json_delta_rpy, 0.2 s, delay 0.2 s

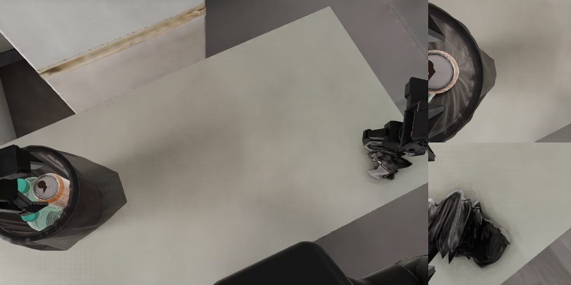R 235 -468 67, 0 0 -100, -59 -81 0, 106. L 406 314 278, -7 -42 -91, -98 18 0, 73. Camera 157 42 1050, 25 -10 -96, -37 -93 0

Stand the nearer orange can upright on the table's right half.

{"left": {"position": {"x": -0.2, "y": 0.0, "z": -10.3}, "rotation": {"roll": 0.0, "pitch": -0.1, "yaw": -0.2}, "grip": 0.70}}
